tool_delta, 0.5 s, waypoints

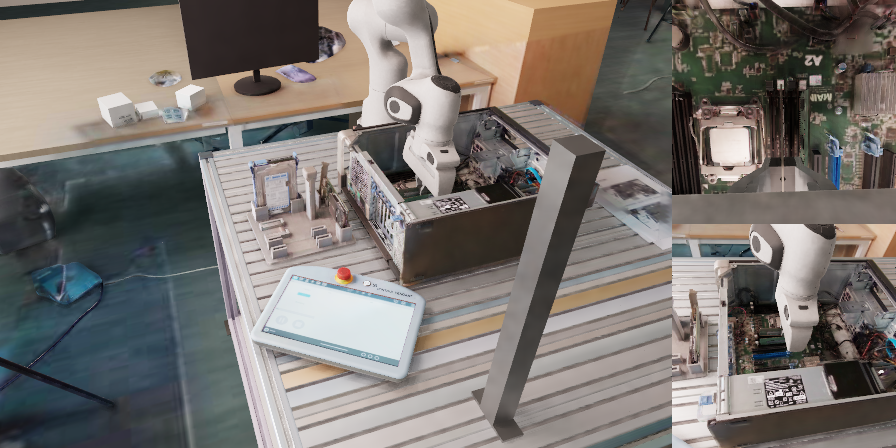R 217 752 1137, -9 100 -1, 32 2 -95, 1. Camera 812, 0 60 80, 100 0 0

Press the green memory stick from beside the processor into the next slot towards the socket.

R497500506499509500499
